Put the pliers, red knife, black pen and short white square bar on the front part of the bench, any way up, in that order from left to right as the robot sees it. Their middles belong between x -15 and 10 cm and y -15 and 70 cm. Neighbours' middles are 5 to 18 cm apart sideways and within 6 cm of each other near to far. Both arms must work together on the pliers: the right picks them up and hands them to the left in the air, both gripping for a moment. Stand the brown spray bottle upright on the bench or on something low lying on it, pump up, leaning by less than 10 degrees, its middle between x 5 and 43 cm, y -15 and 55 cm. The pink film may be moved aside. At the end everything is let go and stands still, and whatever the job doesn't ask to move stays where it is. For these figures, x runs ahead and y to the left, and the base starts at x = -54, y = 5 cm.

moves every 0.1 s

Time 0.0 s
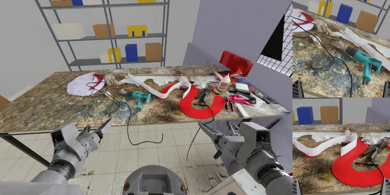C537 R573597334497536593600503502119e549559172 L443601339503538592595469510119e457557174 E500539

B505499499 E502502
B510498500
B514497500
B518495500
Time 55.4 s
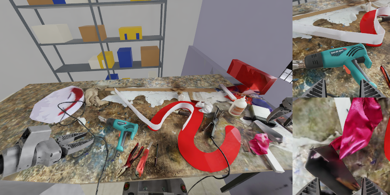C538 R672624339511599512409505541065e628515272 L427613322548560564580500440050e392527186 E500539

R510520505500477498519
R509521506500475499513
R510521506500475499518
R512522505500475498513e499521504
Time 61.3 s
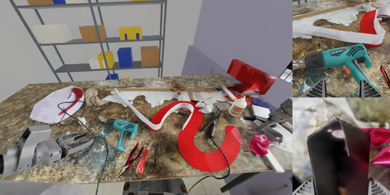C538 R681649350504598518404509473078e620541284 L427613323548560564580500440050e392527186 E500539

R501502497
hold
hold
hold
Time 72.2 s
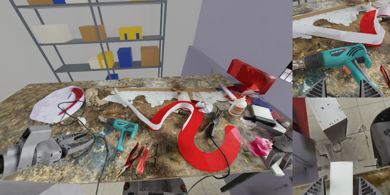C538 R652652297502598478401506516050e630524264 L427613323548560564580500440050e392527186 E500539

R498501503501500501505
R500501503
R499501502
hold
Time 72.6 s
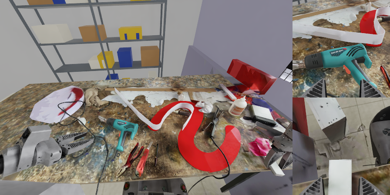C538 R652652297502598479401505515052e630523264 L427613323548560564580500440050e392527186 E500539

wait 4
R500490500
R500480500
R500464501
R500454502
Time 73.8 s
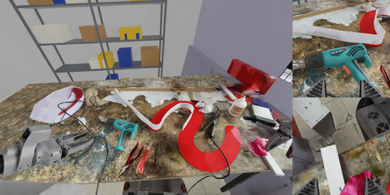C538 R649634305498599485408504540068e630521260 L427613323548560564580500440050e392527186 E500539

R512499529506528495520
R513496534507528494515
R510496530506524494516
R506497525505520495511e500514486
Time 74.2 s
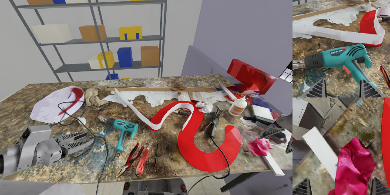C538 R652634317502600493433506574093e631521257 L427613323548560564580500440050e392527186 E500539

R502498519504514497509e500516489
R499502510502510499506
R500501505501505500500
R501499502
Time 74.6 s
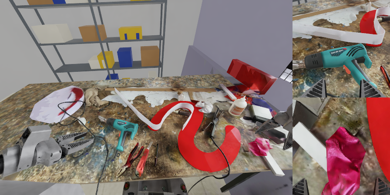C538 R652634321503600496443505582099e631524255 L427613323548560564580500440050e392527186 E500539

hold
hold
hold
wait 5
R500508503500499499495
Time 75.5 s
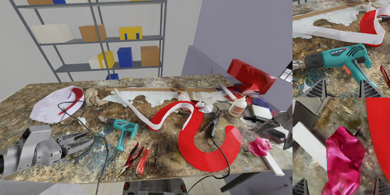C538 R652634321503600496443505582099e631525255 L427613323548560564580500440050e392527186 E500539

R500516506500498499495
R503522503499498499493
R505524500
R504523498
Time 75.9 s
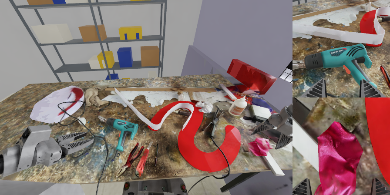C538 R651641324503600497441504581091e630523260 L427613323548560564580500440050e392527186 E500539

R503521497e499507505
R503519498e499508503
R503520493
R503513495499500499495
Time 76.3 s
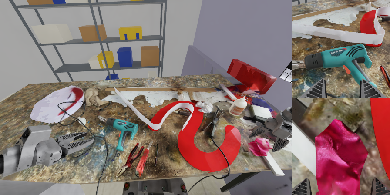C538 R651648323503600496441505581090e630525262 L427613323548560564580500440050e392527186 E500539

R503505498500500499495
R502502500500500499493
R501501501500500499493
R501501501500500499493
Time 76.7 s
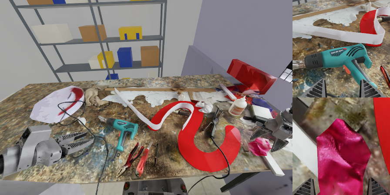C538 R652648323504600496441505581080e630526262 L427613323548560564580500440050e392527186 E500539

R501501501500500499493
R501501500500500500493
R501500500500500500493
R500501499500500500493
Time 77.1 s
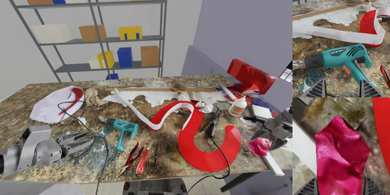C538 R652648324504600496441505581069e630526262 L427613323548560564580500440050e392527186 E500539

R499501498500500500493
R500500499500500500493
R501500500500500500493
R501500500500500500493
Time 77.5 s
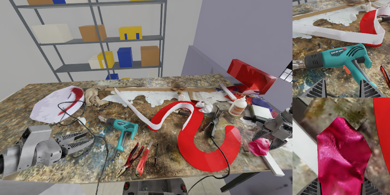C538 R652649323504600496441505581059e630526262 L427613323548560564580500440050e392527186 E500539

R499501499500500500493
R499500499500500500493
R500500500500500500493
R501500501500500500495
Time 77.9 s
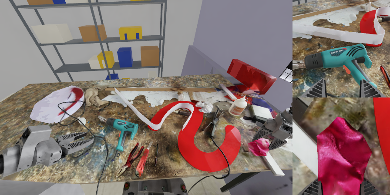C538 R652649323504600496441505581056e630526261 L427613323548560564580500440050e392527186 E500539

R501500501500500500495
R499490501500500500507
R498480502
R497476504
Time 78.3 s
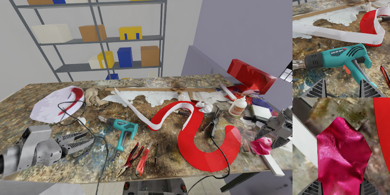C538 R653644323505600496441507581056e630525260 L427613323548560564580500440050e392527186 E500539

R497478504
R497487503
R497495503
R497499500
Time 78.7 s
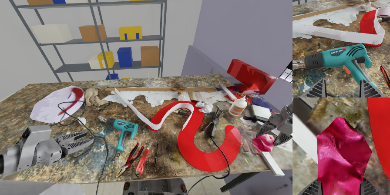C538 R653640324505600496441506581056e630524259 L427613323548560564580500440050e392527186 E500539

R498500500
hold
hold
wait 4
R492500504501500499500
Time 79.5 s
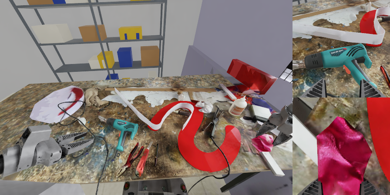C538 R652640324504600496441505581056e630524259 L427613323548560564580500440050e392527186 E500539

R485499508
R475498518503501497500
R468498522504501495500
R462497525506500495500
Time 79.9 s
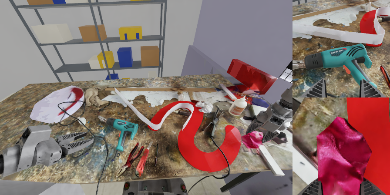C538 R642640329508600498442506581056e631525257 L427613323548560564580500440050e392527186 E500539

R463497525506500494500
R468502522505501495500
R474507518503500496500
R484513510
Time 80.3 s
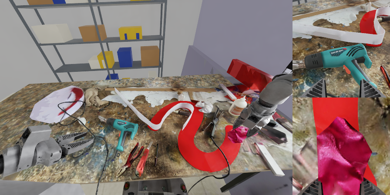C538 R629642338515599504442505581056e630524259 L427613323548560564580500440050e392527186 E500539

R493515505
R499514502
R501512502
R501507502501501499522
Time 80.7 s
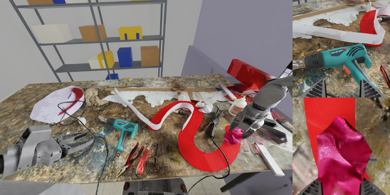C538 R627647339515599504442505581060e630523262 L427613323548560564580500440050e392527186 E500539

R502502501501501499522
R501499502501500499513
R502499502
R502499502
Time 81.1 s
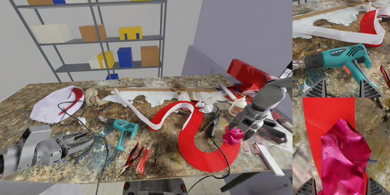C538 R627648339515599505442505581076e630523262 L427613323548560564580500440050e392527186 E500539

R503499502
R502499502
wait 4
R499489499500500500505
R498480498500500500505
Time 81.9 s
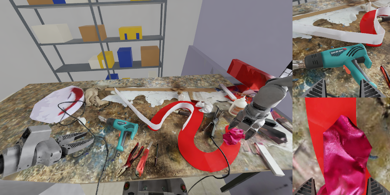C538 R628645339517598505442506582078e630524261 L427613323548560564580500440050e392527186 E500539

R498471494499496503505
R502467489498491504500
R514481484496484506496
R522498479493479508500
